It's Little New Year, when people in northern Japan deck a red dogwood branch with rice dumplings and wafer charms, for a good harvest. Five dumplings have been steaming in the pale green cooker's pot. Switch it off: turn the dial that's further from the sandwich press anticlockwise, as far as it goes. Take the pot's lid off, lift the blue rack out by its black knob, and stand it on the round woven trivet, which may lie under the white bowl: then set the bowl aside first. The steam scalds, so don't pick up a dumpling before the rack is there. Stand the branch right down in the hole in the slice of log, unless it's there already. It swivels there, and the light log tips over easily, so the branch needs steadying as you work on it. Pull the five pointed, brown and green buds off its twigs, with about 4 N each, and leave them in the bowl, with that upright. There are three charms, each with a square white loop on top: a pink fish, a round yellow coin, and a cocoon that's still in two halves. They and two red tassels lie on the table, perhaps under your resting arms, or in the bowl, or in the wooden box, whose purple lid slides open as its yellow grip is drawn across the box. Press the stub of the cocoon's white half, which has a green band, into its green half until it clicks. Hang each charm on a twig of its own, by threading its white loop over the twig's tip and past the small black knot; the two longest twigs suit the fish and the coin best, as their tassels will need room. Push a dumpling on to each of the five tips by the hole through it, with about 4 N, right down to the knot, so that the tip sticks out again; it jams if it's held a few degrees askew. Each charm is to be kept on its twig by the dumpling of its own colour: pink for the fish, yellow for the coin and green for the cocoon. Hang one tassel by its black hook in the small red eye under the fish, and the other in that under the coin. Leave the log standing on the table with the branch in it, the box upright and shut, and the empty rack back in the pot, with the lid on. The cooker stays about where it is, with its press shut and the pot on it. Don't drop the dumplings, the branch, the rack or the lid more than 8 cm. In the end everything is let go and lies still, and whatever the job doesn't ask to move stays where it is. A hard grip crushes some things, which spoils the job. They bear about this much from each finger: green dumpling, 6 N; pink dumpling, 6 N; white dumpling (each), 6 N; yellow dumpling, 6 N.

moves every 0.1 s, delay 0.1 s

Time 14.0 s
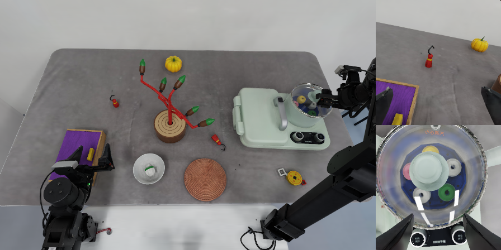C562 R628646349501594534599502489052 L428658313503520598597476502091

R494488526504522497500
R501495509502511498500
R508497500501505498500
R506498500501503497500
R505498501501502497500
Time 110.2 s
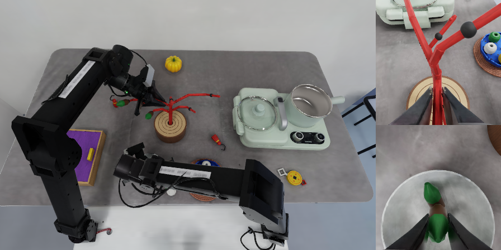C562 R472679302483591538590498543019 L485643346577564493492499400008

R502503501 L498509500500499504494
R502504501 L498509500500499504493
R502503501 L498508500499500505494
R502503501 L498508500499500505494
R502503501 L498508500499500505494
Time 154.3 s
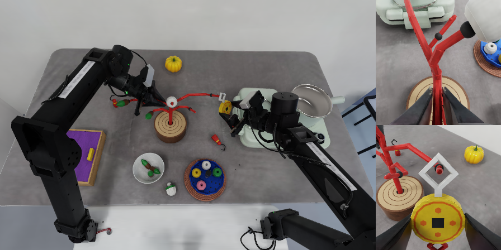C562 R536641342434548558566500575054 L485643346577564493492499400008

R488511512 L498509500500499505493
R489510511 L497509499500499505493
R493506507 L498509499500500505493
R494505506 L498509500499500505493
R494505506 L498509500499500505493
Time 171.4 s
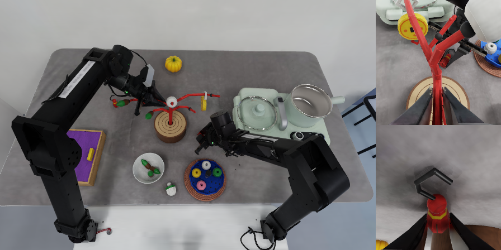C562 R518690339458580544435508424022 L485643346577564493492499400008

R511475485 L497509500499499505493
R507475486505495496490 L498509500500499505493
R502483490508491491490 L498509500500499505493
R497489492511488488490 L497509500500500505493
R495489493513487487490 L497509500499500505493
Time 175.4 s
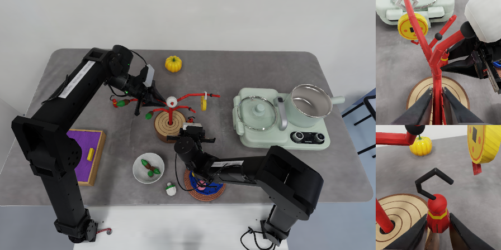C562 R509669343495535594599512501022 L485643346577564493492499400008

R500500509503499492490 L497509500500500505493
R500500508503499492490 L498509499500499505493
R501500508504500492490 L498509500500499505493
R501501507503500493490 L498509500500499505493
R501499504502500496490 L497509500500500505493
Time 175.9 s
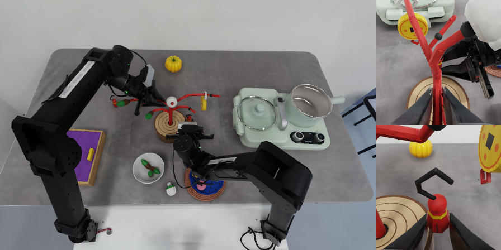C562 R508671347497531595600500503022 L485643346577564493492499400008

R501497502 L497509500499500505493
R501498502 L498509500499500505493
R501498501 L497509500500499505493
R501498501 L497509500500499505493
R501498501 L498509500500500505493
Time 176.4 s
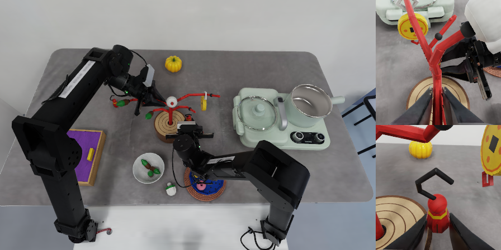C562 R508671347498531595600498503022 L485643346577564493492499400008

R501498501 L498509500500500505493
R501498501 L497509500500500505493
R501498501 L497509500499499505493
R501498501 L498509500499499505493
L498509500500500505493
L497509500500500505493
L497509500500500505493
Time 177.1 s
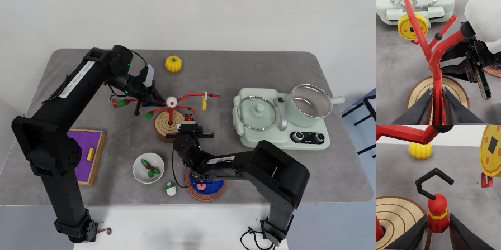C562 R508670347498530595600498503022 L485643346577564493492499400008

L497509500499499505493
L498509500499499505493
R505503502497493500490 L498509500500500505493
R509507503495486499490 L497509500500500505493
R510509504493482499490 L497509500500500505493
R506509502493480499490 L498509500499499505493
R505509504493480499490 L497509500499499505493
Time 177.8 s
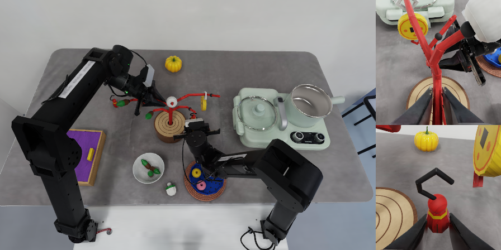C562 R513673349485537592598497518022 L485643346577564493492499400008

R506510505493481499490 L498509500500500505493
R502509508496487499490 L498510500500500505493
R499508510498493500490 L498510500500500505493
R498506509499497500490 L498509500499499505493
R501504508 L497510500499499505493
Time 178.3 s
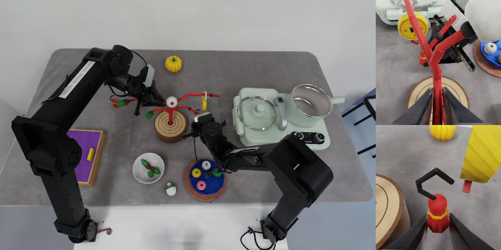C562 R516677353469543585594498535022 L485643346577564493492499400008

R503502505 L497510500500500505493
R505502503 L498509500500500505493
R504502501 L498509500500500505493
R504504500 L497510500499499505493
R503505500 L497510500499499505493
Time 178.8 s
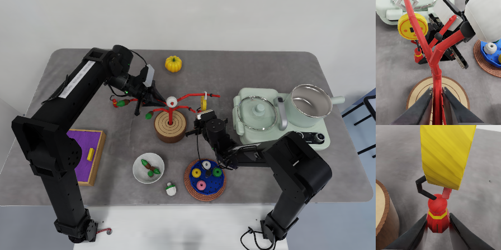C562 R519678356469543585594498535022 L485643346577564493492499400008

R503506501 L498509500500500505493
R502506500 L498509500500500505493
R501506500 L498509500500500505493
R500504499 L497509500499499505493
R499502499 L497509500499499505493
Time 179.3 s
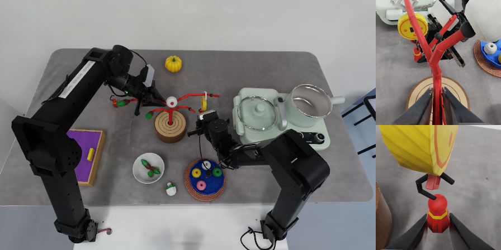C562 R521680357469543585594498535022 L485643346577564493492499400008

R498501499 L498509500500500505493
R498501499 L498509500500500505493
R498501499 L497509500500500505493
R498501499 L497509500499499505493
R498501499 L498509500499499505493
R498501499 L498509500500500505493
L498509500500500505493
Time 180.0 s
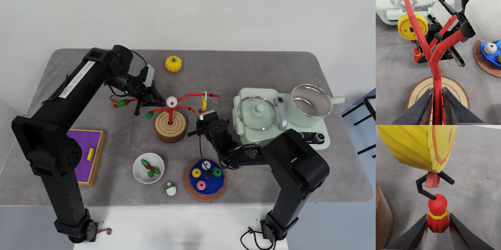C562 R520680357468543584593498536022 L485643346577564493492499400008

L497510500500500505493
L497510500499499505493
R499500499500499500525 L498510500499499505493
R500500499500499500524 L498510500500500505493
R500501499500499500516 L497509500500500505493
L497509500499500505493
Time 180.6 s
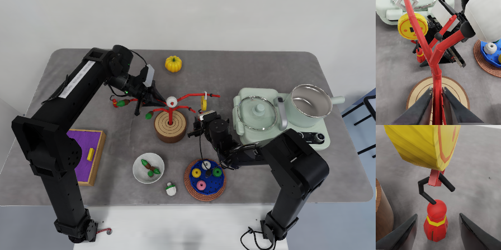C562 R520680357468543584593498537044 L485643346577564493492499400008

L498509500499499505493
L498509500500499505493
L497510500500499505493
R504495490 L497510499499500505493
R508490480 L498509500499500505493
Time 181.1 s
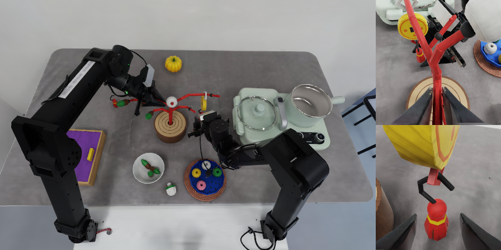C562 R520680357467543584593498537045 L485643346577564493492499400008

R508486474 L498509500499500505493
R508486473 L497509500500499505493
R502491467492496493500 L497509500500499505493
R496495462485492487500 L497509500500500505493
R493501459480488481500 L498509500500500505493
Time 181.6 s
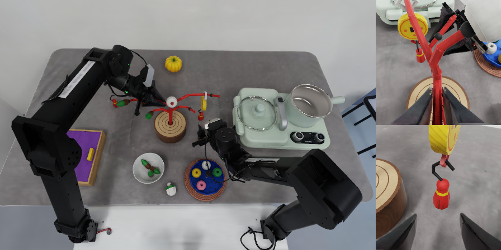C562 R523674343466548581591496541045 L485643346577564493492499400008

R494507459477485478500 L498509500499499505493
R495507461476484476500 L497509500499499505493
R495506461476483476500 L497509500500500505493
R497505462476483476500 L498509500500500505493
R498505462476482476500 L498510500499500505493
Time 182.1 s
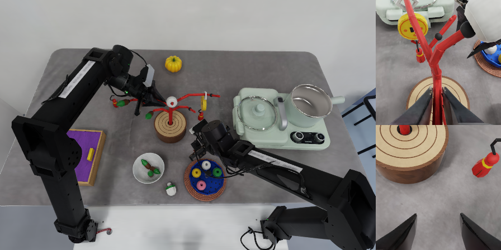C562 R518673328472581551575486564045 L485643346577564493492499400008

R498504461477482475500 L497510500499499505493
R498502461477482475500 L497509500500499505493
R499501460477482475500 L497509500500499505493
R500500458477482475500 L498509500500500505493
R499498452477483476500 L498509500499500505493
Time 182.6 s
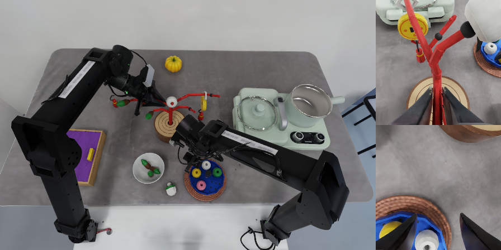C562 R514674315494598518551488585045 L485643346577563493492499400008

R497497447478483476500 L497509500500500505493
R501497464485490484500 L498509500500499505493
R506497482493496492500 L497509500500499505493
R507496496498500496500 L497509500499500505493
R504497498 L498509500499500505493
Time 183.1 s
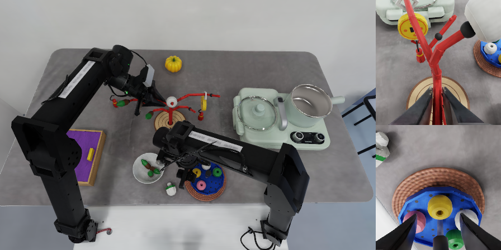C562 R511674299519598494531500595045 L485643346577564493492499400008

R504497498 L497509500500499505493
R505498498 L497509499500499505493
R504497498 L497509500500500505493
R504498498 L498509500500500505493
R504498498 L498509500499500505493
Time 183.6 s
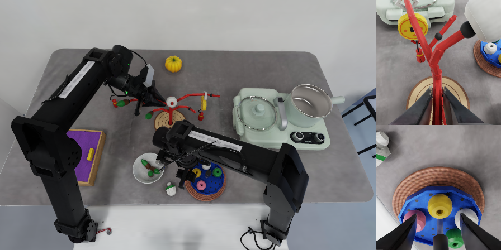C562 R511674299519598494531500595045 L485643346577563493492499400008

R504498498 L497509500499499505493
R504498498 L497509500500499505493
R504498498 L498509500500500505493
R504498498 L498509500500500505493
R503498499 L497509500499500505493
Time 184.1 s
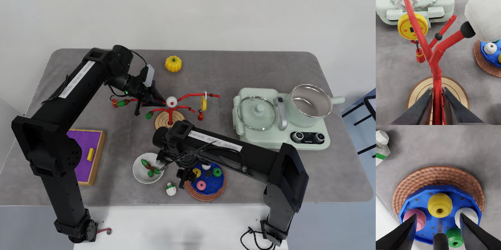C562 R511674299520598493531500595045 L485643346577564493492499400008

R502499499 L497509500499499505493
L497509500500499505493
L498509500500499505493
L498509500500500505493
L497509500499500505493
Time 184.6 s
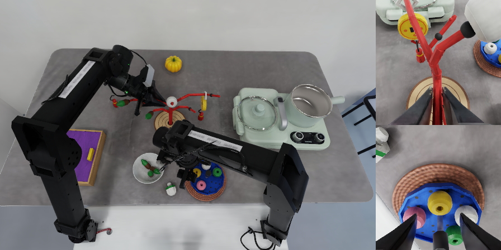C562 R512673298521598493531500595045 L485643346577563493492499400008

R503501499503500508500 L497509500500500505493
R505502499505500515500 L498509500500499505493
R502504503506500517500 L497509500500499505493
R498508504505500515500 L497509500499500505493
R496512503503499509500 L497509500499500505493
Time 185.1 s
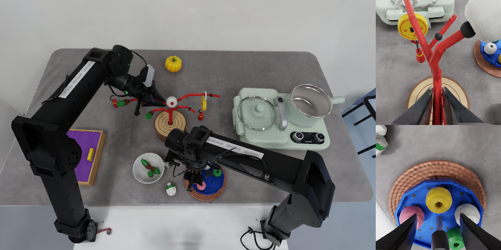C562 R515675298508600498531499595045 L485643346577564493492499400008

R494511502501499506500 L497509500500499505493
R494509502501500504500 L497509499500499505493
R496505502 L497509500500499505493
R497505502 L498509500499500505493
R498507501 L498509500500500505493
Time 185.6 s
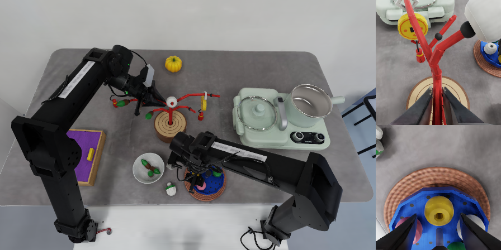C562 R515679298503600500531499595045 L485643346577563493492499400008

R498508501 L497509500500500505493
R497507502 L497509500500499505493
R497506502 L498509500500499505493
R498503501 L498509500499500505493
R498501501 L497509500499500505493
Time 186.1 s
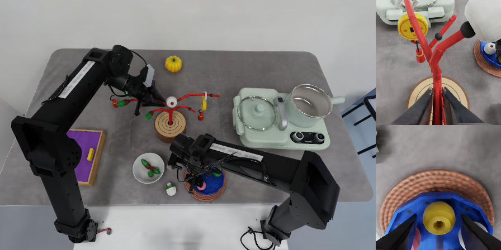C562 R515683298503600500531499595045 L485643346577563493492499400008

R498500501 L497509500500500505493
R498500501 L497509500500499505493
R498500501 L498509500500499505493
R498500501 L498509500500499505493
R498500501 L497509500499500505493
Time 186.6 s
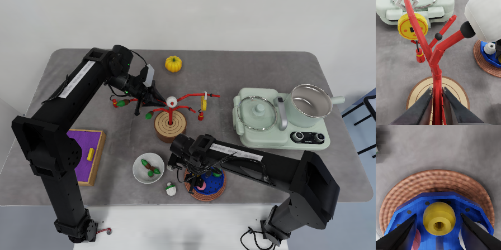C562 R515683298502600500531499595045 L485643346577563493492499400008

R498500501 L497509500499500505493
L497509500500500505493
L497509499500499505493
R498499500 L497509500500499505493
R498499500 L498509500499499505493
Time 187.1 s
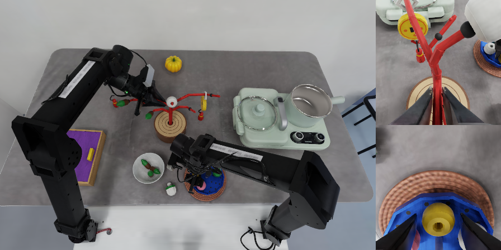C562 R515683298502600500531499595045 L485643346577563493492499400008

L498509500499500505493
L497509500500500505493
L497509500500500505493
L497509500500499505493
R499500501500499500495 L497509500499499505493
R499500500500499500495 L498509500499500505493
